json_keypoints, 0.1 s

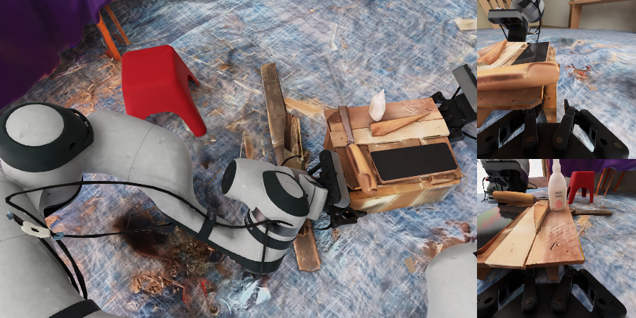R 511 -438 49, -1 81 -59, 100 1 -1, 55. L 329 -242 55, -1 -82 -57, -100 2 0, 55. Camera 13 9 856, 51 2 -86, -9 -99 -8
{"right": {"points": [512.7, -535.1, 119.3, 474.0, -438.2, 49.2, 548.8, -437.8, 48.4]}, "left": {"points": [330.1, -143.3, 123.1, 291.1, -241.6, 55.0, 366.3, -242.8, 55.1]}}

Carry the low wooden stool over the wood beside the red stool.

{"right": {"points": [512.4, -532.9, 126.6, 476.0, -432.7, 60.0, 550.9, -433.5, 59.9]}, "left": {"points": [332.3, -144.3, 127.0, 292.9, -243.0, 59.7, 368.4, -244.0, 59.3]}}
